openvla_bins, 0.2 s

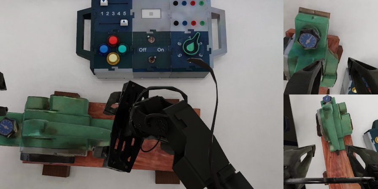R -76 69 636, -56 17 81, 23 -91 35, 69. L -297 8 698, 4 16 99, -9 -98 16, 38. Camera 907, 0 -17 -98

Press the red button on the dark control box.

150 129 134 113 122 143 255 146 114 133 132 130 113 0
